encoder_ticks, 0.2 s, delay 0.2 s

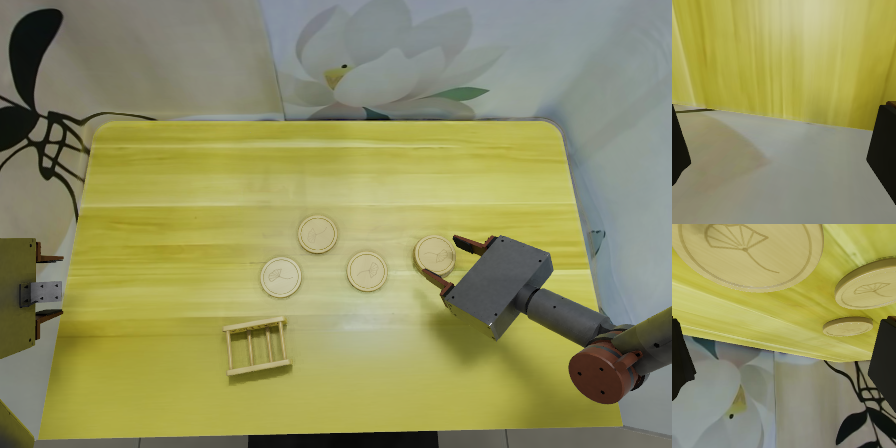R joints 1 95 -64 -106 -5 57 -34, 435 -160 88, 54 54 -65, -71 71 0, 72. L joints 62 98 -94 -120 15 130 90, 385 455 146, 29 1 -96, -96 -1 -29, 72. Camera 273 50 771, 31 -3 -95, -1 -100 3
2064,3123,1317,843,1996,2702,1666,72,2749,3167,974,688,2214,3524,3068,72

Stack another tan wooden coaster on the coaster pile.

2039,3163,1360,915,1992,2627,1602,72,2749,3167,974,688,2214,3524,3068,72
